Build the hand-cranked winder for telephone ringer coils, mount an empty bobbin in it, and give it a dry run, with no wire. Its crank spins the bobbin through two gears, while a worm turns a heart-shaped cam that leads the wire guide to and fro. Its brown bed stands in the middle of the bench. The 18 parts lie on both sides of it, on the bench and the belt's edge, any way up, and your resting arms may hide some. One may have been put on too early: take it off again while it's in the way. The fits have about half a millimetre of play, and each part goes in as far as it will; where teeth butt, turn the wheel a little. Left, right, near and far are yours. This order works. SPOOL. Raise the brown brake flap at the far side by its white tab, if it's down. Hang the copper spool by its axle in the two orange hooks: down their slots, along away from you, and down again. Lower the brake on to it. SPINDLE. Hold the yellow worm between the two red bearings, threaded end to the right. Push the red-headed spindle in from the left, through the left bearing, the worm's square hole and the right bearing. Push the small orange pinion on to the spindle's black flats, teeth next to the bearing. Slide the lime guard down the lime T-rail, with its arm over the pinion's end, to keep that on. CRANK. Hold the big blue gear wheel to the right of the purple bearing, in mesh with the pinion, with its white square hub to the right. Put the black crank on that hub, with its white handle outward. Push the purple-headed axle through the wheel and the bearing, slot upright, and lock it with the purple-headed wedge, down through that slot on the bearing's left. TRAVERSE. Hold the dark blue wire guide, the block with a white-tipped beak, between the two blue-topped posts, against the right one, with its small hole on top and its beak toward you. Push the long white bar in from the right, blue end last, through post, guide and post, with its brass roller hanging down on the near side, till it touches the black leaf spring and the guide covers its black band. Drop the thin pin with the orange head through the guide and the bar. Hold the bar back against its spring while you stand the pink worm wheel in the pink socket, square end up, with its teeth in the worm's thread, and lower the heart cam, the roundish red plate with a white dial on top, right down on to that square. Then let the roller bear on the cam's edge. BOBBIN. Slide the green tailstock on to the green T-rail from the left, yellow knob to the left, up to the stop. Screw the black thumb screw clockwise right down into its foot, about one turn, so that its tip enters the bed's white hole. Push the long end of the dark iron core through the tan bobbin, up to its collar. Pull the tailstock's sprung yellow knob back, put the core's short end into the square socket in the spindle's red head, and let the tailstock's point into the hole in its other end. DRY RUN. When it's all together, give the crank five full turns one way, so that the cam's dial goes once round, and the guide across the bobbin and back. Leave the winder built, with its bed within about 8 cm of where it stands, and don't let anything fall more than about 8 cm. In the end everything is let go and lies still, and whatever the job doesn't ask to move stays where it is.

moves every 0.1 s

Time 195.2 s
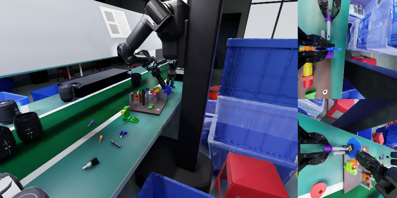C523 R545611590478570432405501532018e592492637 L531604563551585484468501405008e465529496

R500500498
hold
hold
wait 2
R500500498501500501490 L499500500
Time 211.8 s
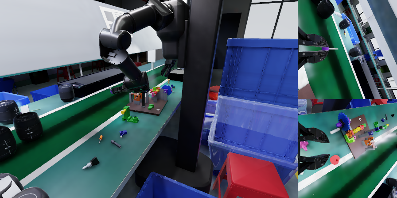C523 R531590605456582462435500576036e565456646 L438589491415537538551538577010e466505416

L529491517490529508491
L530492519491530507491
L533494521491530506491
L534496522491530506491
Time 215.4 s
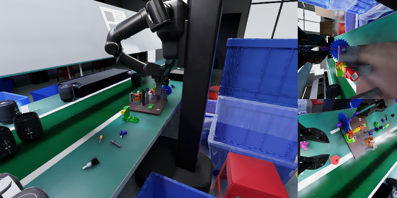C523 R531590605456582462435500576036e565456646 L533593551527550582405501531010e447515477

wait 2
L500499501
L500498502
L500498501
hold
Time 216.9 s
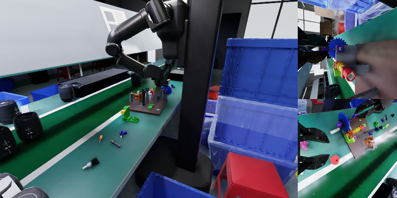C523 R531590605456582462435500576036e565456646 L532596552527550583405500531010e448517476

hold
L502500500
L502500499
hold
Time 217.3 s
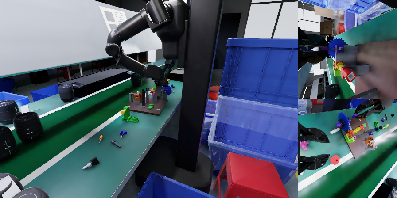C523 R531590605456582462435500576036e565456646 L532596552527550583405500531010e448517475

hold
L501503499
L501505499
L500506499
L499506500
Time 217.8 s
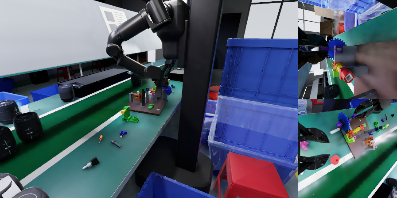C523 R531590605456582462435500576036e565456646 L533598552527549583405500531010e448518475

L500504500
L500502500
hold
hold
L500504500
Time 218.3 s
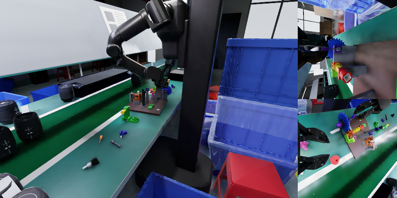C523 R531590605456582462435500576036e565456646 L532599551527550582405500531010e449519475

L499508500
L499512500
L500514500
L500511501
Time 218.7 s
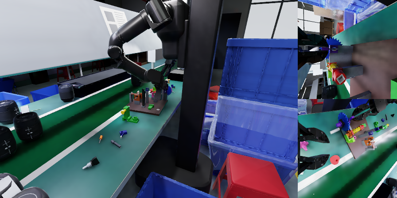C523 R531590605456582462435500576036e565456646 L532603551527549583405500531010e450521474

L500507501
L500503500e502503493
L499502500e501502493
hold
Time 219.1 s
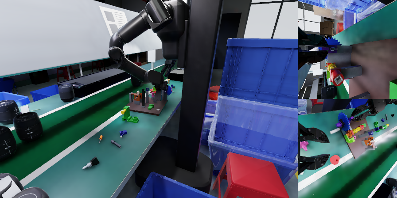C523 R531590605456582462435500576036e565456646 L533604552527549583405501531010e451522473

hold
hold
L499501500499500501540
L499501500499500501540
L500499500500500500540
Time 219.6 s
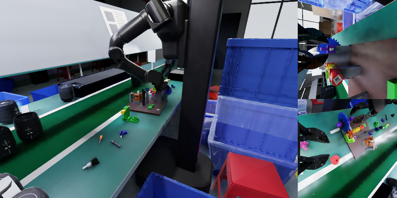C523 R531590605456582462435500576036e565456646 L533605551527550582405500531040e451522473

L500499501500500500521
L499499501500500500509
hold
hold
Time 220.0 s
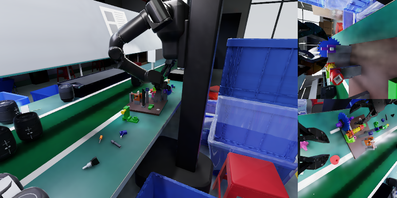C523 R531590605456582462435500576036e565456646 L532604552527550582405500531054e451521472

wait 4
L498497494
L496493489
L491488475500498499500
L486483466500496498500
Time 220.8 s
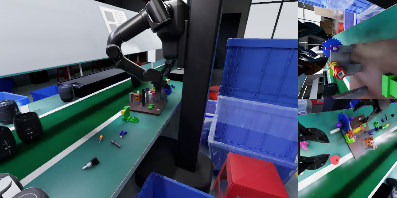C523 R531590605456582462435500576036e565456646 L530600545526549583404501529054e449519467

L482490465497489492500
L478496472495482487500
L476502471493477483500
L475504469493474481500
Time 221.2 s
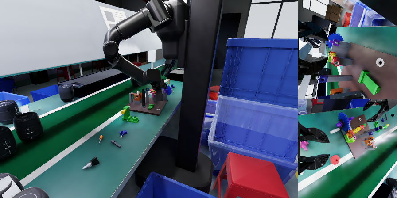C523 R531590605456582462435500576036e565456646 L519598534513551585402522502054e450516451

L474505467492473480500
L475505467492474480500e512497466
L475503468493474480500e511495471
L476503468493473480500
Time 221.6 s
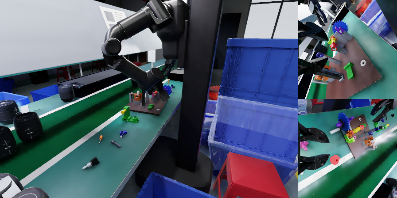C523 R531590605456582462435500576036e565456646 L507599521495558581420546462054e455514437

L476503467493473480500
L476501468493473480500
L475501468493473480500
L475500470493474480500
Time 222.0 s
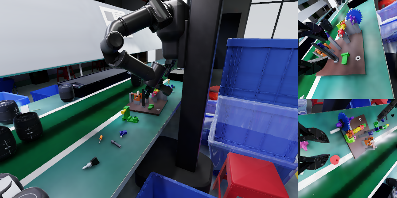C523 R531590605456582462435500576036e565456646 L497601508484569570458560432054e459508426

L473500471493473481500
L472499472494473481500
L472499472494473481500e507464474
L470498473494473482500e514460471
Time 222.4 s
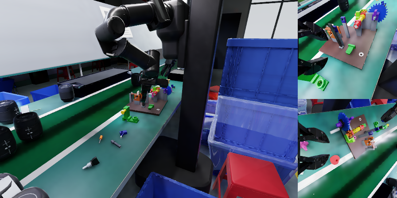C523 R531590605456582462435500576036e565456646 L486602494481582555506557418054e464495414

L470497475494473482500
L468498475494473482500
L466497476495472483500
L462498475495471484500
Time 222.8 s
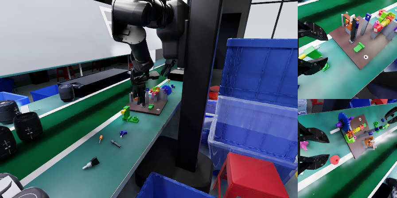C523 R531590605456582462435500576036e565456646 L477603483489591540553539425054e488484398

L460498473494472484500
L463499472493473484500
L466500473494475485500
L468500474494476485500
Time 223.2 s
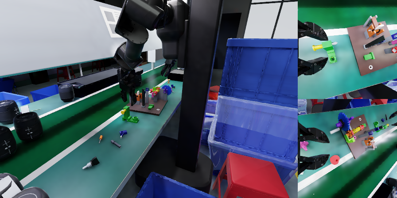C523 R531590605456582462435500576036e565456646 L466603471501596529585514450054e496485396

L473501478495481488500
L476500483496485491500
L485501487497490494500e499507502
L488500492498494497500e501506501
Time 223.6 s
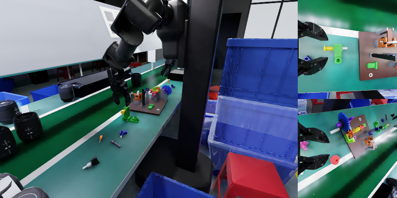C523 R531590605456582462435500576036e565456646 L458603465508596525594501466054e495488397

L496501496499497498500
L498501498
L501501498
L501501498
L501501498
L501501498
L500501498
hold
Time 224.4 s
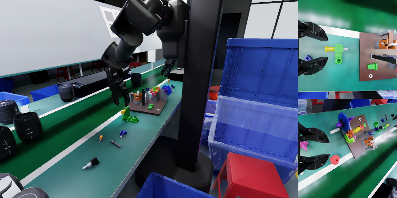C523 R531590605456582462435500576036e565456646 L457603464509597525595500468054e495488397

hold
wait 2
L502504505
L504507511
L507514521500499500500
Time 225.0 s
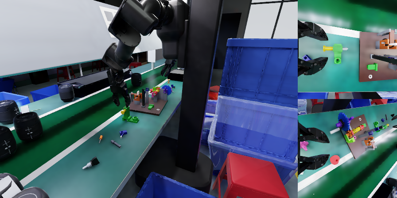C523 R531590605456582462435500576036e565456646 L458606467508597524595499469054e491489398

L509517529
L508512519
L502515511e504523505
L502522511
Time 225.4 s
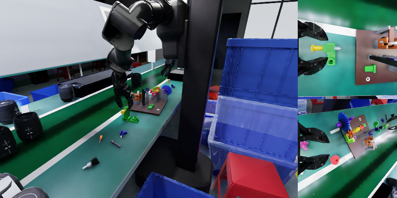C523 R531590605456582462435500576036e565456646 L461613474509597524595499469054e483493402

L501518510
L500511506
L498505503
L499502502
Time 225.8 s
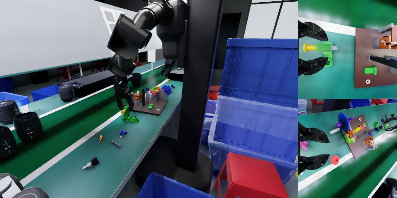C523 R531590605456582462435500576036e565456646 L462617476509597524595499469054e487501403

L498500501
hold
L499500501500500501460
L499499501500500501460
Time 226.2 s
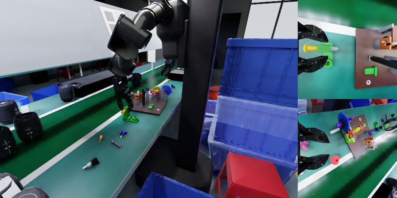C523 R531590605456582462435500576036e565456646 L461617476508597524595500469036e487501403

L500499501500500500460
L500499501500500500473
L500500500500500500475
L500500501500500500475
L500500501500500500475
